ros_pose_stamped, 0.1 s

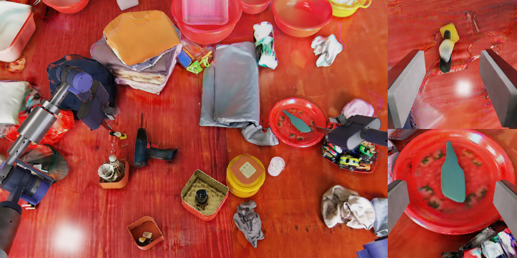R 582 -521 156, 60 40 -69, 55 -83 -1, 63. L 634 294 122, -4 -23 -97, -98 18 0, 40. Camera -20 -24 1284, 47 0 -88, -3 -100 -1
right_pose: {position: {x: 0.5818, y: -0.5213, z: 0.1556}, orientation: {x: -0.881, y: -0.264, z: -0.375, w: 0.116}}
right_gripper: {position: 0.0625}
left_pose: {position: {x: 0.6340, y: 0.2942, z: 0.1225}, orientation: {x: 0.637, y: -0.761, z: 0.076, w: 0.091}}
left_gripper: {position: 0.0396}

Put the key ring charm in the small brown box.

right_pose: {position: {x: 0.5820, y: -0.5216, z: 0.1555}, orientation: {x: -0.881, y: -0.264, z: -0.375, w: 0.115}}
right_gripper: {position: 0.0629}
left_pose: {position: {x: 0.6413, y: 0.2969, z: 0.1189}, orientation: {x: 0.630, y: -0.767, z: 0.075, w: 0.094}}
left_gripper: {position: 0.0389}
